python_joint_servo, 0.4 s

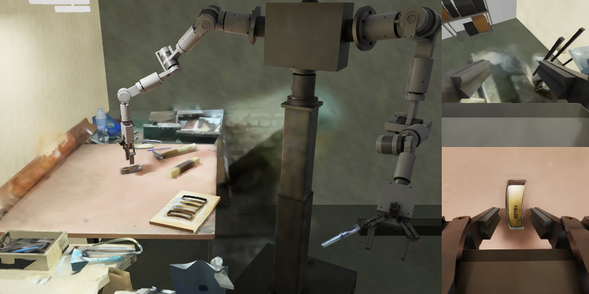R joints 72 -53 -56 -45 56 66 -14, 282 -852 69, 0 0 -100, -49 -87 0, 52. L joints 78 95 -98 -84 10 47 -17, 695 487 220, 74 1 -67, 2 -100 2, 74. Torso joints 422. Base. Head -17 60. Camera 1686 567 852, -80 -49 -34, -52 86 0
right.servo_j([1.255, -0.921, -0.985, -0.777, 0.970, 1.152, -0.248])
right.gripper.move(0.052)
left.servo_j([1.364, 1.661, -1.712, -1.468, 0.174, 0.822, -0.302])
left.gripper.move(0.074)
torso.move(0.422)
base.move(0.000, 0.000, 0.000)
head.move(-0.300, 1.049)

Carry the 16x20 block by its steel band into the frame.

right.servo_j([1.264, -0.925, -0.989, -0.760, 0.967, 1.141, -0.265])
right.gripper.move(0.055)
head.move(-0.298, 1.047)
